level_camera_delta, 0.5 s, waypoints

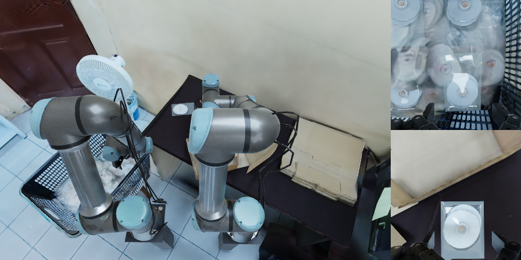R 56 1005 700, 0 100 0, -98 0 19, 88. L -422 1174 529, -5 98 -18, 54 18 82, 87. Camera 1064, -2 84 54, 100 2 0

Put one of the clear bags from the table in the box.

R500499500500500500500 L500535499500500500500
